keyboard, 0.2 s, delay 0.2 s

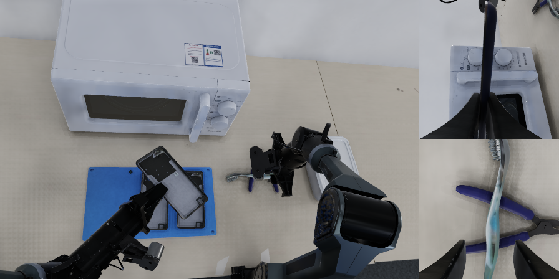R 337 798 308, 1 100 5, -10 -5 99, 41. L 36 658 194, 64 15 76, -10 99 -11, 6. Camera 867, 19 88 43, 98 -21 0

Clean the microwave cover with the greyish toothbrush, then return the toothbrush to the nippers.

R> f6 w1 i1 x10 L> x6
